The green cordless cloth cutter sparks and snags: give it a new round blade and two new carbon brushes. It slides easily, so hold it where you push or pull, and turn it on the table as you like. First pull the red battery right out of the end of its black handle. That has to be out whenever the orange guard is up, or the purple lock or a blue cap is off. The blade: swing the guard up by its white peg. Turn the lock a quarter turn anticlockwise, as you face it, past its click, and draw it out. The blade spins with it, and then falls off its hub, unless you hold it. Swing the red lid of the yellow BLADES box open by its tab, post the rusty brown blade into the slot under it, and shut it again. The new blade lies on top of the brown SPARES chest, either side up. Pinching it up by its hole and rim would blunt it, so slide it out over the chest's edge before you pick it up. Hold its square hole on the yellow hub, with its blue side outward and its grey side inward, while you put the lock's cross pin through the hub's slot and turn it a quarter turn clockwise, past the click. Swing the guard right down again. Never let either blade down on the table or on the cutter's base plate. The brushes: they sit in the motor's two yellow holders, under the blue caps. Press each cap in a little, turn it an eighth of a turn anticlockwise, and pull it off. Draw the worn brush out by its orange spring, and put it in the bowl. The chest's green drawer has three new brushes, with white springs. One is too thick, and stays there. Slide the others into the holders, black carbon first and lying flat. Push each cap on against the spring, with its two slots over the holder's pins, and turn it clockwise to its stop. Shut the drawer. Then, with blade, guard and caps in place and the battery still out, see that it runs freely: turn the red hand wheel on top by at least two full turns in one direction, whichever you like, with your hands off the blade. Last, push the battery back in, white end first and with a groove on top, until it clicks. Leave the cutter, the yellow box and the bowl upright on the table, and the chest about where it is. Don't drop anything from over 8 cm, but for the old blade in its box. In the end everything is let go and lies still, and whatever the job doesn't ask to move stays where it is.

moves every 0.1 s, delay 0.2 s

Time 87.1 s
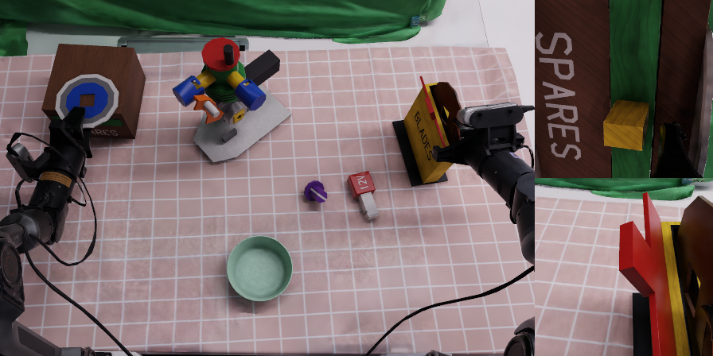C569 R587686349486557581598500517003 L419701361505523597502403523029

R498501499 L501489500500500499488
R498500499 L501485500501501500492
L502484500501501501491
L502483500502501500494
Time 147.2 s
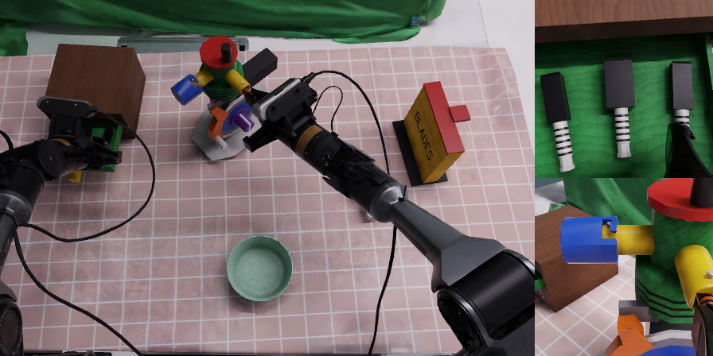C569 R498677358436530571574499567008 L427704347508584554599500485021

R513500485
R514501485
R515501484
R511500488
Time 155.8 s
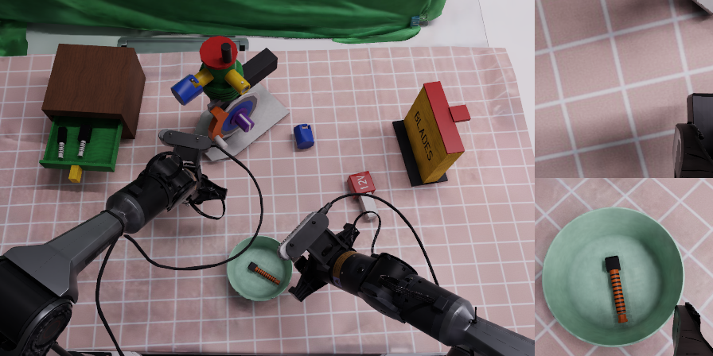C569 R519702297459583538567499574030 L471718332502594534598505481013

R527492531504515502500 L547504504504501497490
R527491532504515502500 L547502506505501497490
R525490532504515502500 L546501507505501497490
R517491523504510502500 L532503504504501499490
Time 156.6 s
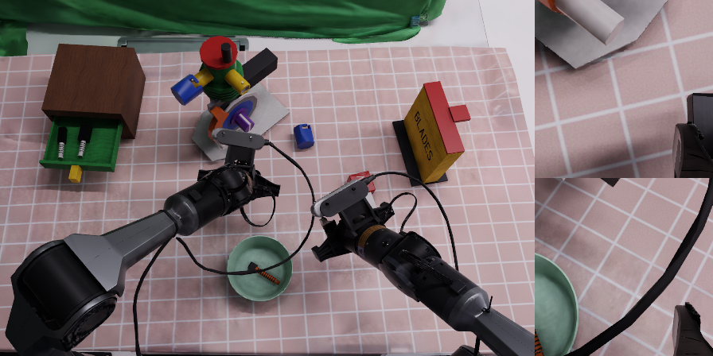C569 R534701312470581551585498552030 L496717336508589544598501481013

R519489527504511502500 L527511507504500500490
R522489530504512502500 L527515508505499500490
R524488532505514502500 L529517510506500500490
R517490523504510502500 L522514505504500500490
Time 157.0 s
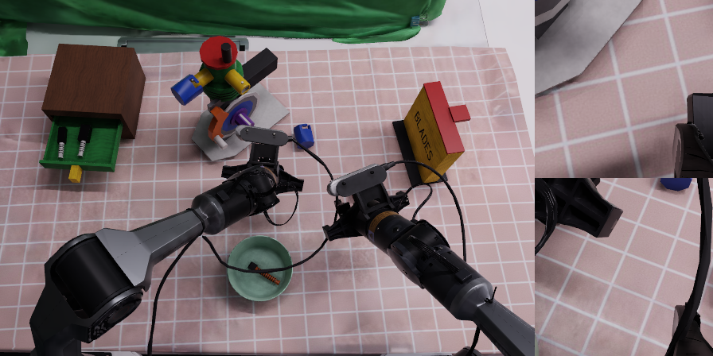C569 R541700319476579557591498540030 L507718340510586550598499482013

R515490520504508502500 L513513502
R514491519504507501500 L508513499
R514491519504507501500 L506514499
R512491518504506501500 L505514498
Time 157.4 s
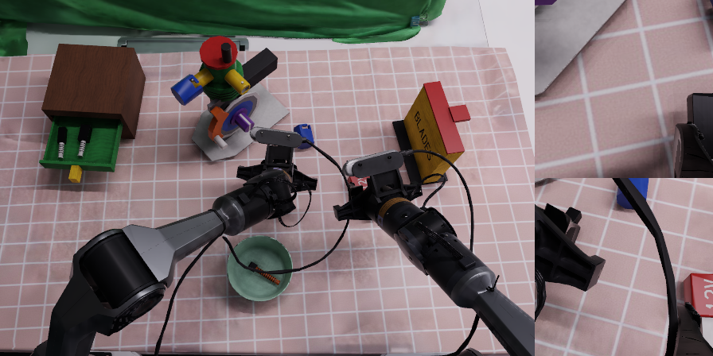C569 R547698326482577561596499529030 L512721342509584554599500484013

R511491516503505501500 L505513497
R509491514503504501500 L504513497
R508492513503504501500 L503513496
R508492512503504501500 L503514495
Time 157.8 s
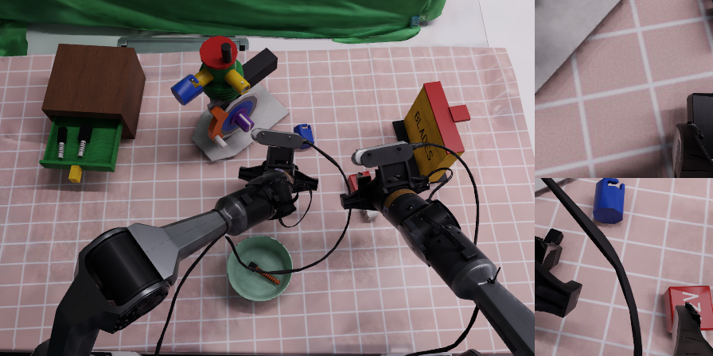C569 R550698330485576563597499523030 L513723343509583554599499484013

R508492512503504501500 L502514495
R507492511503503501500 L502513495
R505492509503502500500 L502512495499502502490
R503493507 L502510495499502502490
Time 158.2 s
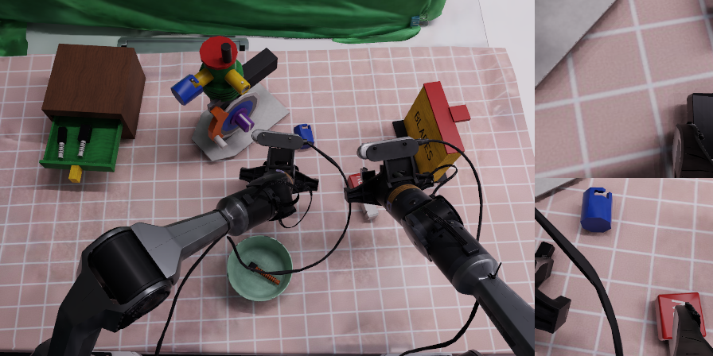C569 R552697332487576564598500520030 L513725343510583555599499484013

R502493506 L502510495499502502490
R502493506 L502509495
R502493506 L502508495
R501495504 L501507496
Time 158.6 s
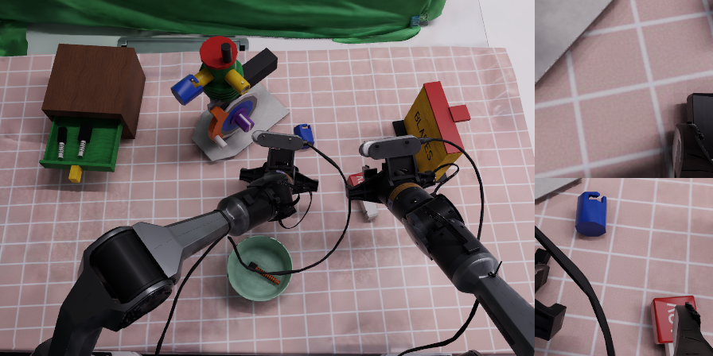C569 R553697332488575565598500519030 L513726343509583554599499484013

R501497503 L501504497
R501499501 L500503498
hold
hold
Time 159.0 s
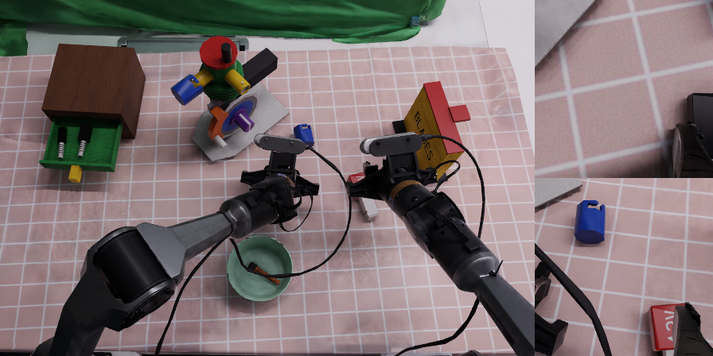C569 R553696333488574566598499519030 L514727342509584554598500482013

hold
hold
R496509501495506500500 L500500500500500500517
R493518503490511500500 L500500500500500500517
R492531499489513499500 L500500500500500500514
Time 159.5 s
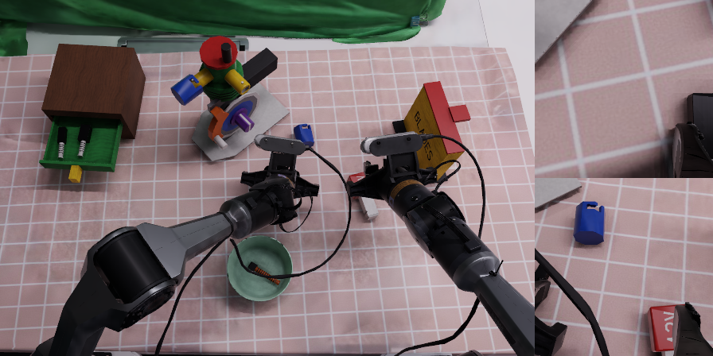C569 R553696334488574566598500518030 L513728341509584554598501482015

R493540493490513499500
R496532492493510499500
R509526482495507498500 L496488497501502499500
R520523472495505497500 L491476495502504499500
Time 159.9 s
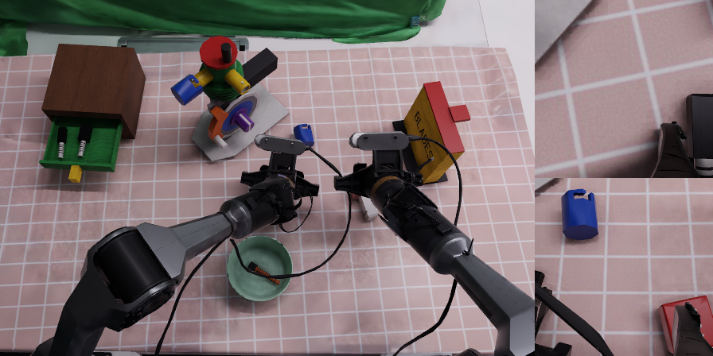C569 R550704335496580560600502504030 L513728341509584554598501482029

R527523465495505497500 L488466493503505499500
R513518474496506498500 L483461501506509499500
R499516485497508499500 L477461508508513499500
R493512492497507499500 L477469511508513500500
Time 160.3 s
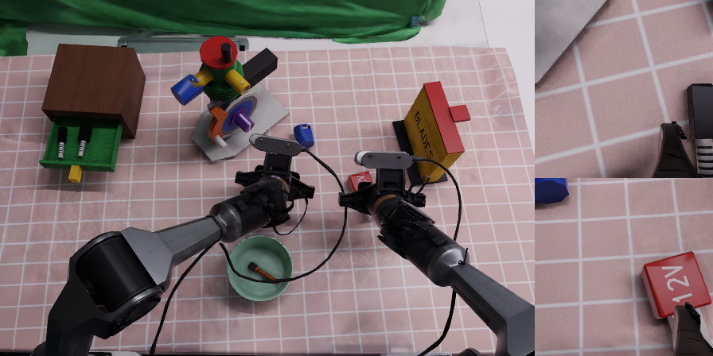C569 R555711328502583556600499498030 L511722339512583555598501478029

R484510500498506498500 L477471510509513501507
R475505509499505497500 L479472506509513501507
R468501516500505498500 L479472503509513501500
R465501516500504498500 L480472501510513501500
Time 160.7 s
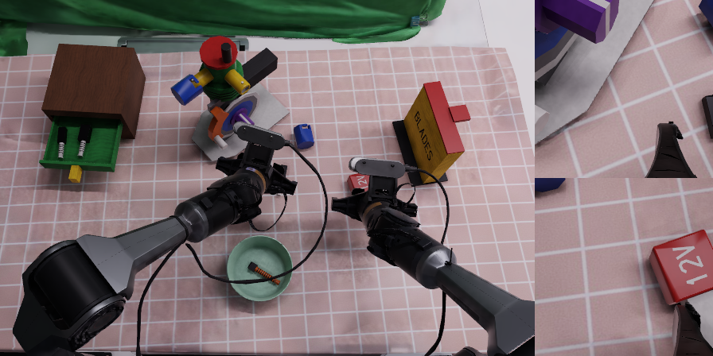C569 R551714327504583555600500492030 L504713341520579558594502465034

R465502514501504498500 L479473499511513502500
R465503512501504498500 L479474497511512502500
R464504510501504498500 L477476498511512503508
R463505508502504498500 L475479500512512504508
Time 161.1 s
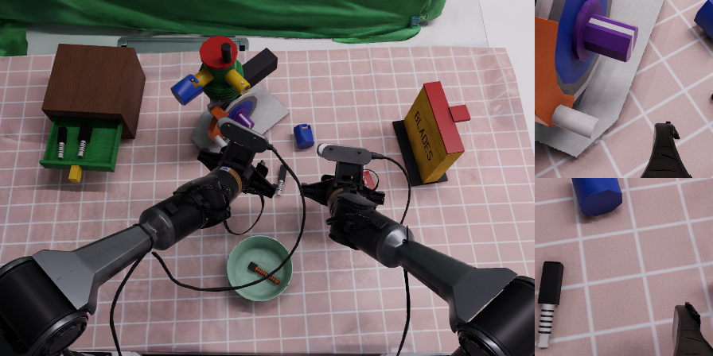C569 R538715333506583556599501488030 L498705340528573562588507452036

R463505507502503498500 L474481501512511504500
R463506504502504499500 L469484506512510504500
R463507503502504499500 L465486511513510504500
R463507501502504499500 L463488513513510505500
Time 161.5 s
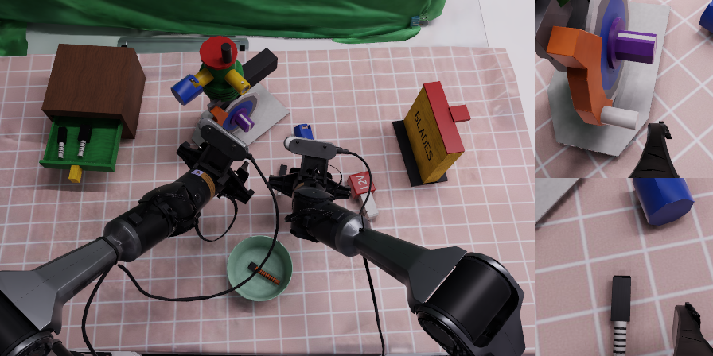C569 R524717337507582557599502485030 L490700340533567566580516443043

R478504499502503498500 L462489515514509505508
R492502498501502497500 L460489516514508505508
R502500497501501497500 L461489516514508505500
R504499498500501497500 L462485515516509505500
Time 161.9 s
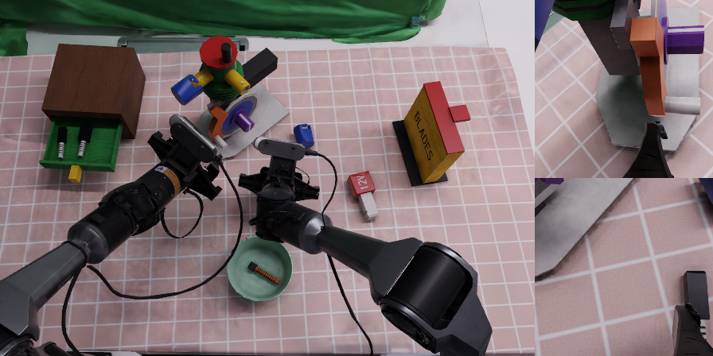C569 R512719338507580559599503484030 L477698344537560571574528438048

R505499498500501497500 L462481515518510505500
R505500498500501497500 L473482511515507504500
R504500498 L482476508516508504507
R502500498 L488471507518508505507
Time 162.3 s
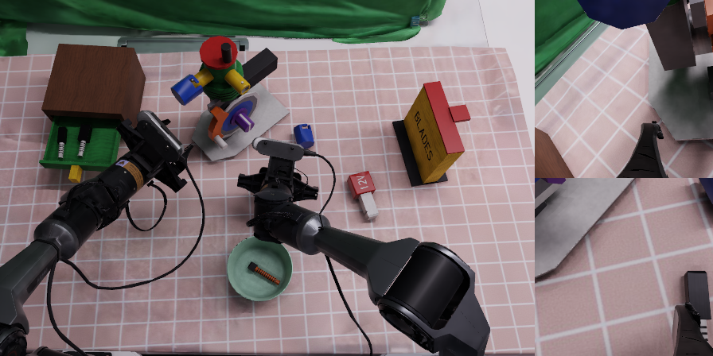C569 R512719339509580559598502483030 L465695349541551576566541437050

L494464506520509505506
L500463505520508505500
L503467503516506503500
L504471502513504501500
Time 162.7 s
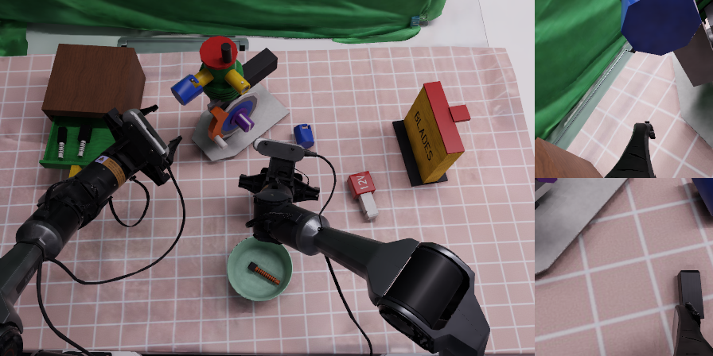C569 R513719338510580559598500482030 L462688351547540579556555439058

L503474502511503501500
L503476502509502500500
L503478502508502500500
L502479503508501500500
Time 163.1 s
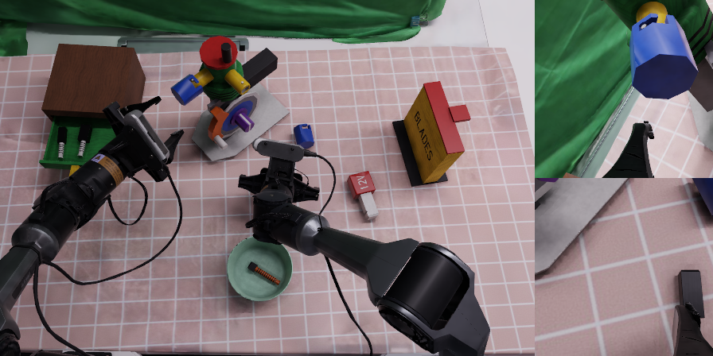C569 R513719338510580559598500482030 L464682351551532580550564442059

L502479503508501500500
L503479503508501499500
L504478502507501499500
L503481502506501499500
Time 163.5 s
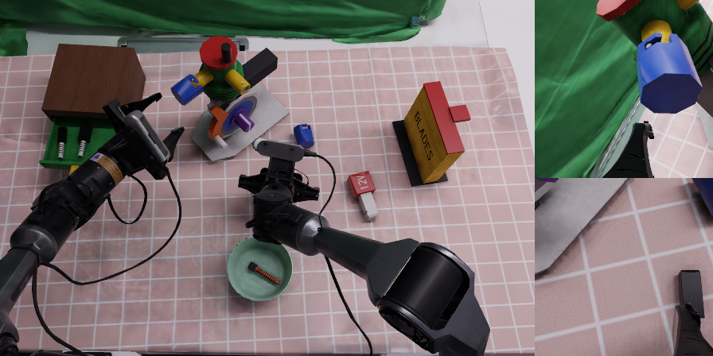C569 R513719338510580559598500482030 L465679351552529580548568444059

L502483502505500499500
L501486502504500499500
L500487502504500499500
L499488502503500499500
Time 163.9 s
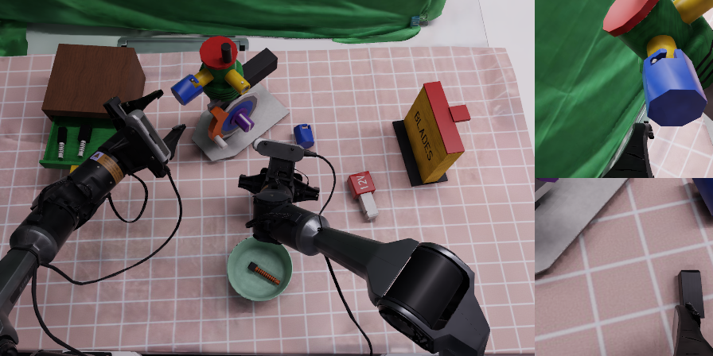C569 R513719338510580559598500482030 L466677351553527580547569446059

L500488502503500499500
L499490502503499499500
L499494501
L499497501
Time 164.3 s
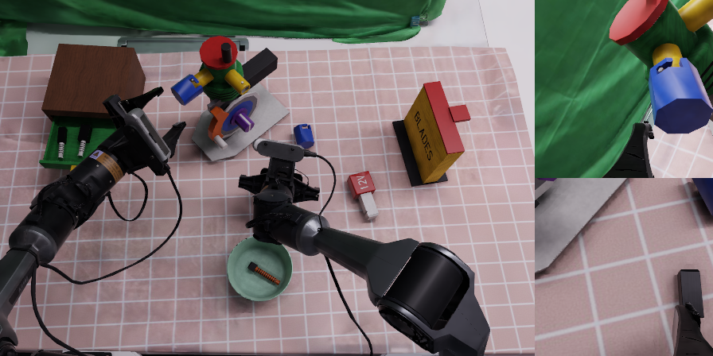C569 R513719338510580559598500482030 L466675351554525581547571447059

hold
hold
hold
R500508503 L506503510
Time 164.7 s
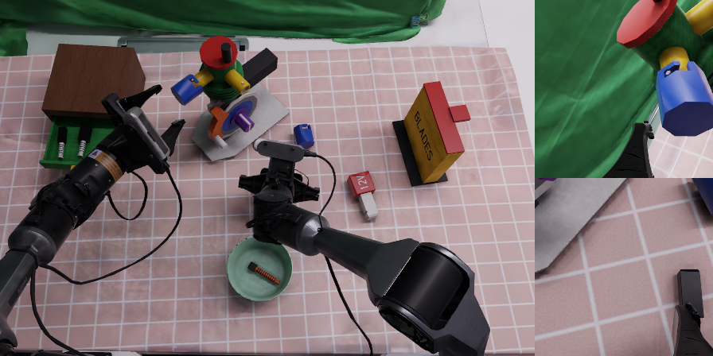C569 R513719338510580559598500482030 L466674351553524581548571448059

R500517505 L512507519499501500500
R500524506 L516510525
R499526506 L515513524
R500521506 L512513519
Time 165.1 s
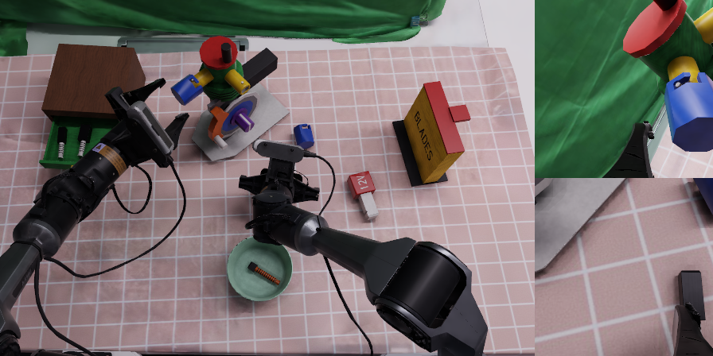C569 R513721339511580560598499483030 L468673355554522581548571449059

R501513505 L506511512
R501507503 L501510506
R501504502 L499509503
R501504502 L499509502
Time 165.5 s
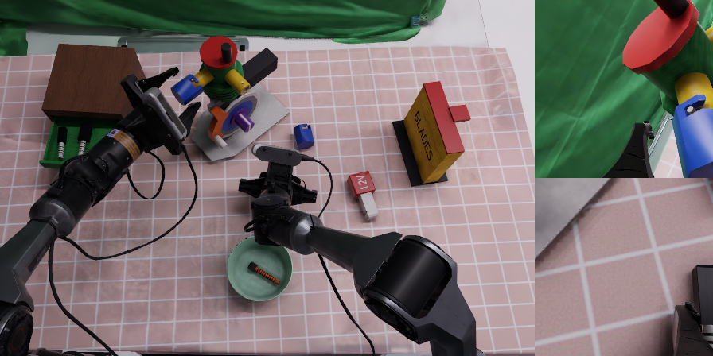C569 R513726340510580560599500483030 L472675360555522581548571448059

R501504502 L499510502
R501504502 L499510501
R501503501499501501470 L499508501498499501460
R501502501500501501470 L500505500499499500460
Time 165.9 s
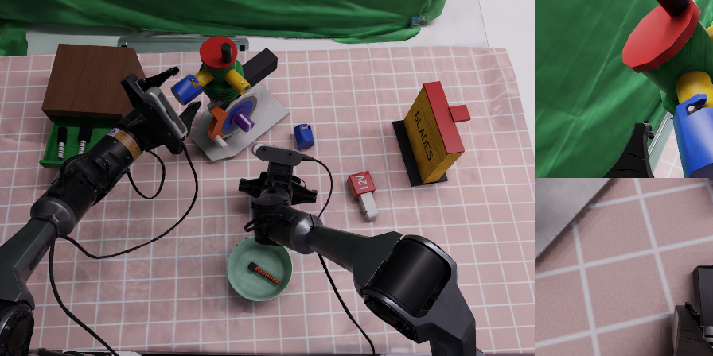C569 R513727340510580560599500483030 L472675360555522581548571448059

R500501500500501500484 L500503500499500500460
R500501500500501500488 L500500500500500500466
R500501500500500500488 L500500500500500500466
R500501500500500500488 L500500500500500500466
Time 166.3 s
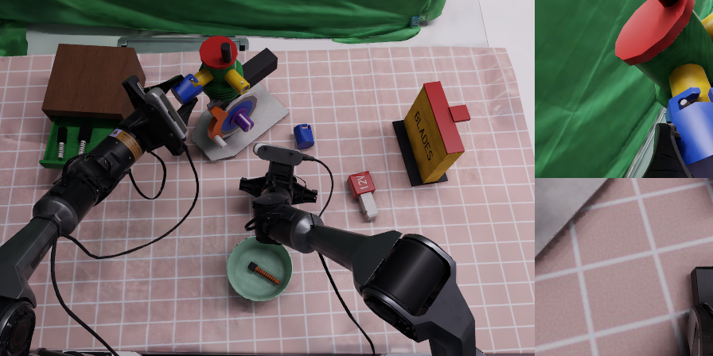C569 R513727340510580559598501482013 L472677361554524581548571448035

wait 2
R500495500
R500491499
R500488499
R500485500
R500483500
R499481501
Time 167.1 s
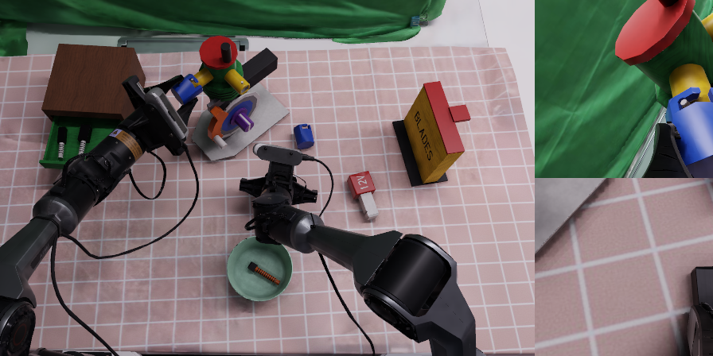C569 R513727340510580559599500483013 L472677361554524581548571448035

R498480502
R498480502
R498483502
R498486502
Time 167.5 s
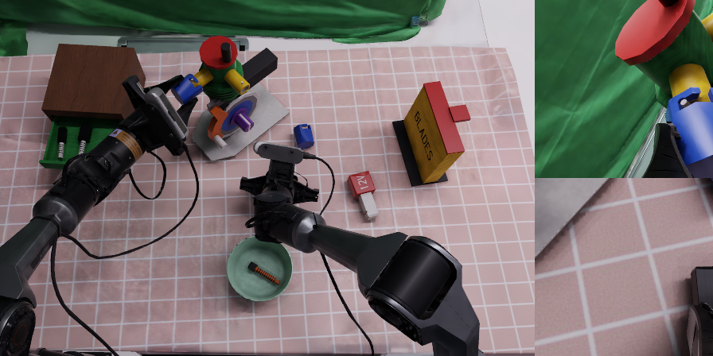C569 R514724339511581558598499483013 L472677361554524581548571448035

R498488502
R498489502
R498491501
R499495500
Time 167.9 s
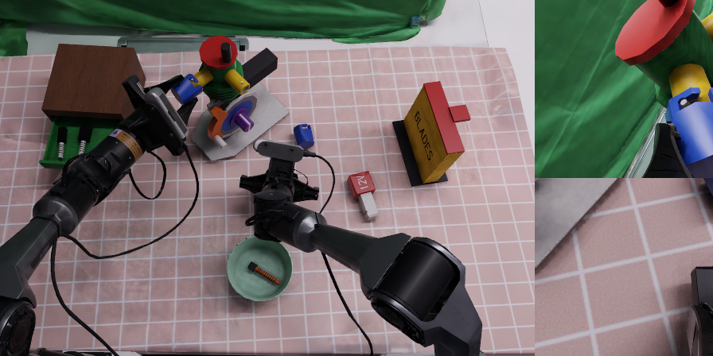C569 R513722340511580559598500482013 L472677361554524581548571448035

R499498500
hold
hold
hold
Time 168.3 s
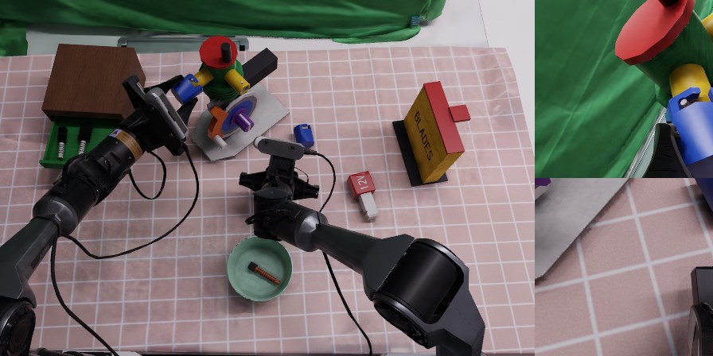C569 R513721340510580559598501482013 L472677361554524581548571448035

R497486504499493500490
R495471508498485499490
R493460510498479499490
R492457511499477500490
R492459510500476500490
R492460510500476500490
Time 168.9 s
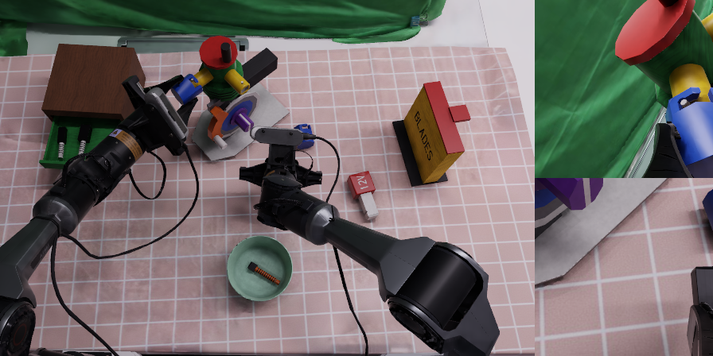C569 R512712342503581558600498497013 L472677361554524581548571448035

R492460509501476501490
R492460509501476501490
R492460508502476501490
R493460508503476501490
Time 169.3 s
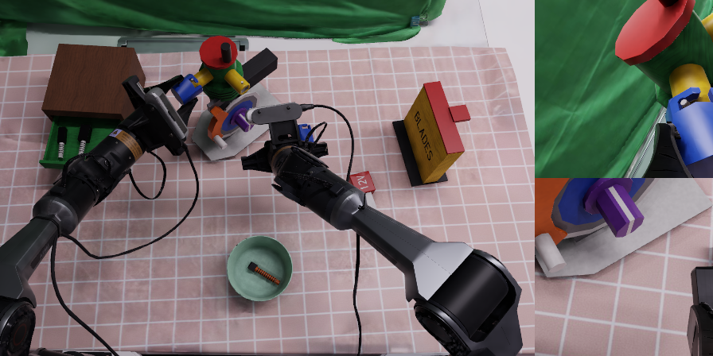C569 R510699345489582555597499522013 L472677361554524581548571448035

R495462506502476501490
R497463506502476501490
R495465507502477501490
R493467508503478502490
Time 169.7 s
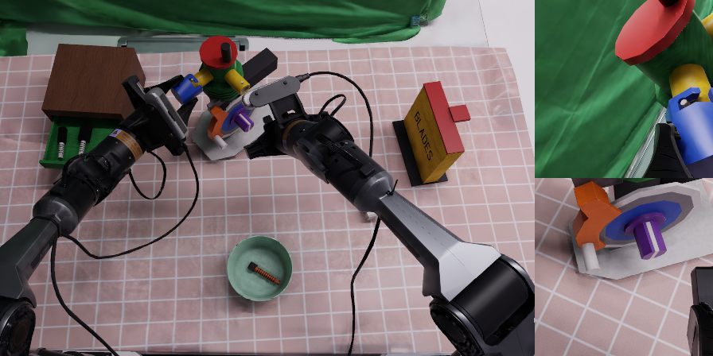C569 R508686347473582551588500548013 L472677361554524581548571448035

R491478508502485502490
R491492509501492501490
R491502508
R492504509
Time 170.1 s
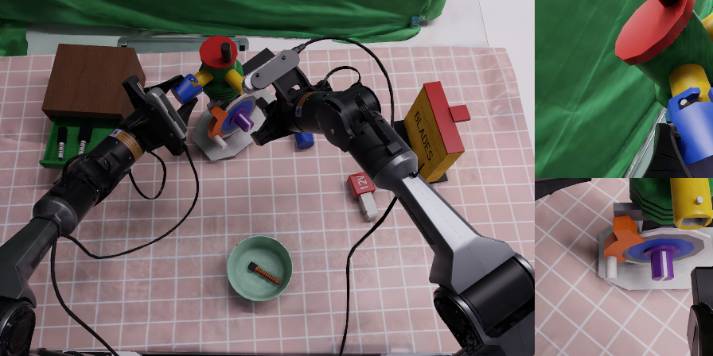C569 R506675350460580546575499566013 L472677361554524581548571448035

R492503509
R491501508
R492501507
R495502505
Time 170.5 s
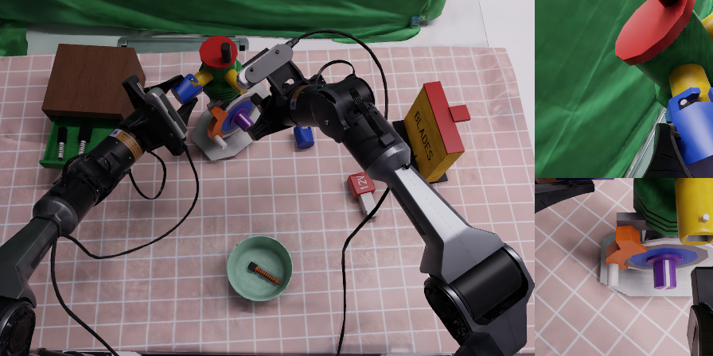C569 R504675352460580545574500567013 L472677361554524581548571448035

R496502503
R496502502
R496502502
R497503503
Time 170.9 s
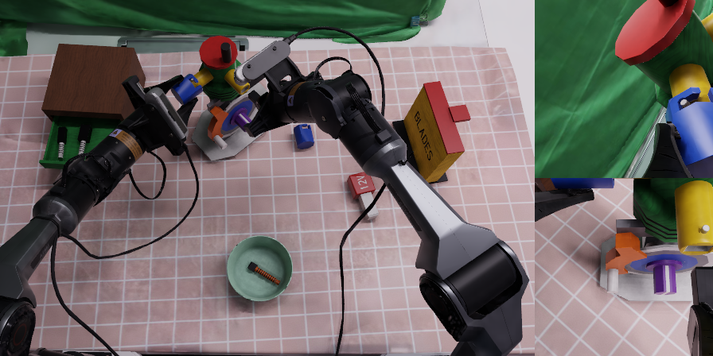C569 R504675353460580545574500567013 L472677361554524581548571448035

R498502502
R498500502
R499499502
R499499502
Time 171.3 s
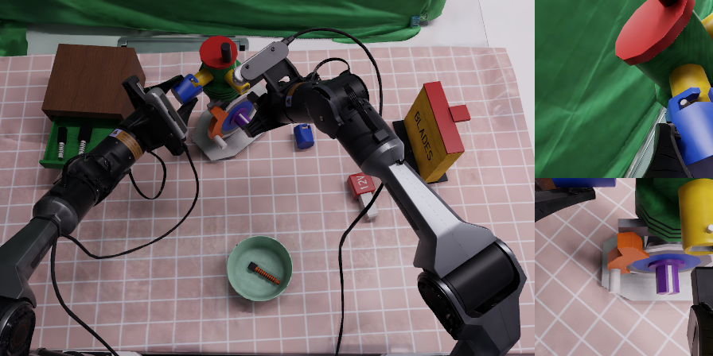C569 R503676353460580544574501567013 L472677361554524581548571448035

R499499502
hold
hold
hold
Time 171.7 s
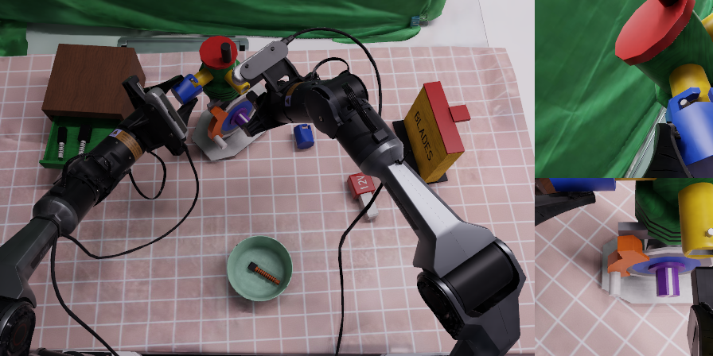C569 R503676353459580544574501567013 L472677361554524581548571448035

hold
R499500501
R498500502
R498500502
R498500502
R498500502
R498501502
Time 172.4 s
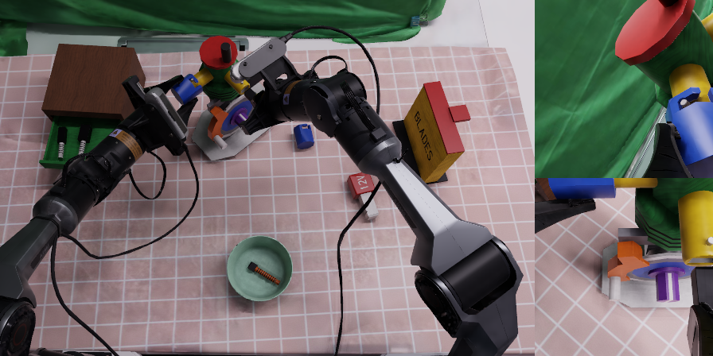C569 R502676354459579545574501567013 L472677361554524581548571448035

R498502502
R498502502
R497501503
R497500504
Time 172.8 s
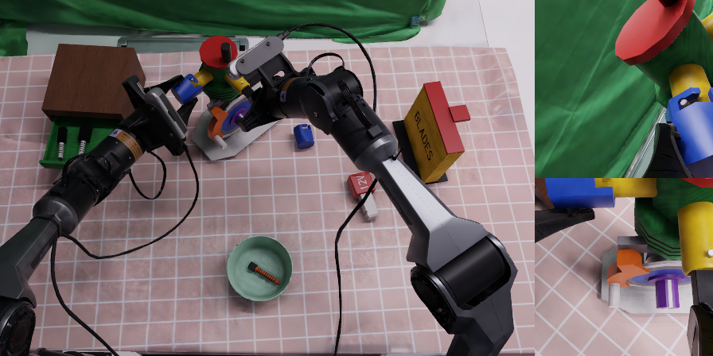C569 R501676355459579545574500567013 L472677361554524581548571448035

R497500503
R497500503
R496500504
R496500504
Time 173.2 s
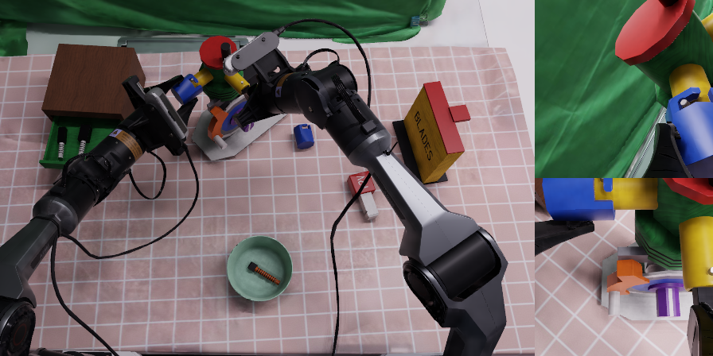C569 R499676357459579545574500567013 L472677361554524581548571448035

R498500502
hold
hold
hold
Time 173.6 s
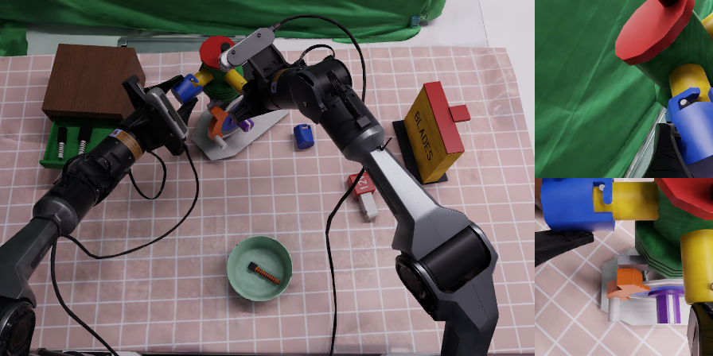C569 R498676359459579545574500567013 L472677361554524581548571448035

R500501500501500500516
R500501499501500500516
R500501500500500500512
R501501499
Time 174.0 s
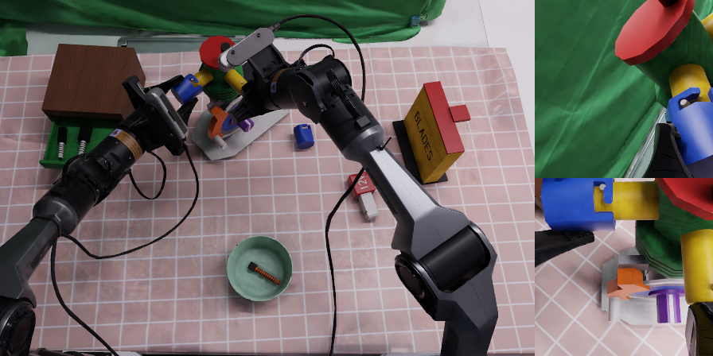C569 R498675359459579545574500567021 L472677361554524581548571448035

R502501499
R502501499
R502502499
R501502499
R511498488
R521495477
R523492475
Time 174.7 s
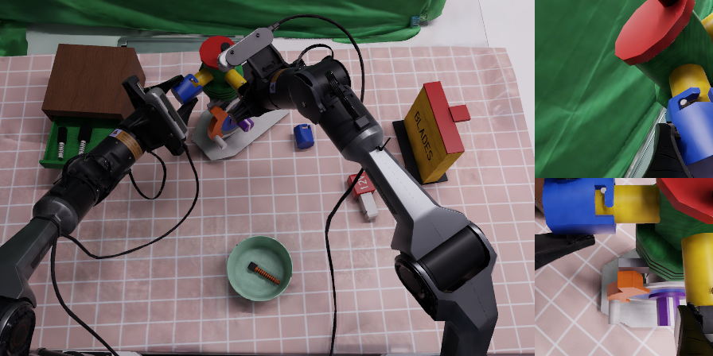C569 R498676358459579545574500567028 L472677361554524581548571448035

R527492478503502501500
R530497478503503502500
R531500478502504503500
R531509483504505504508
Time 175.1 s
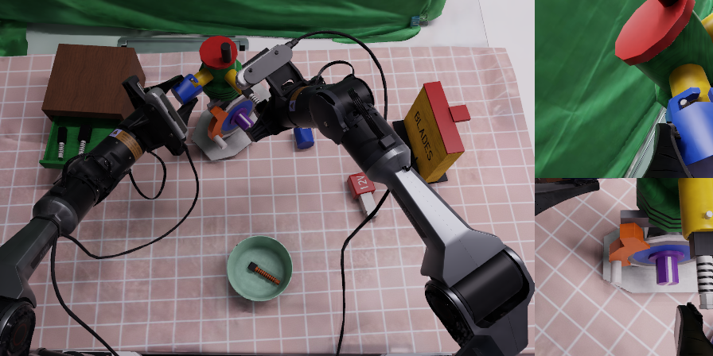C569 R506674349461580545575500566028 L472677361554524581548571448035

R529517486506506505508
R527522489507507506500
R519527502509508508506
R511530515511509509505
